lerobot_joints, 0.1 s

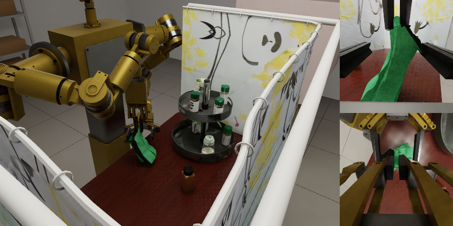R joints -12 102 35 -79 69 123 -30, 225 -46 176, -1 1 -100, 81 59 0, 8. L joints -42 -106 138 -102 37 -18 8, 236 -59 132, 58 -81 10, -81 -59 0, 91. Camera 888 -693 803, -52 68 -52, 79 61 0
{"right_j1.pos": -12.0, "right_j2.pos": 102.0, "right_j3.pos": 34.8, "right_j4.pos": -78.7, "right_j5.pos": 68.7, "right_j6.pos": 123.4, "right_j7.pos": -29.6, "right_grip.pos": 9, "left_j1.pos": -42.1, "left_j2.pos": -106.1, "left_j3.pos": 137.6, "left_j4.pos": -101.7, "left_j5.pos": 36.8, "left_j6.pos": -18.0, "left_j7.pos": 7.5, "left_grip.pos": 100}

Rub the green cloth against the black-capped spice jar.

{"right_j1.pos": -12.0, "right_j2.pos": 102.0, "right_j3.pos": 34.8, "right_j4.pos": -78.7, "right_j5.pos": 68.7, "right_j6.pos": 123.4, "right_j7.pos": -29.6, "right_grip.pos": 0, "left_j1.pos": -42.1, "left_j2.pos": -106.1, "left_j3.pos": 137.5, "left_j4.pos": -101.5, "left_j5.pos": 36.7, "left_j6.pos": -18.0, "left_j7.pos": 7.5, "left_grip.pos": 100}
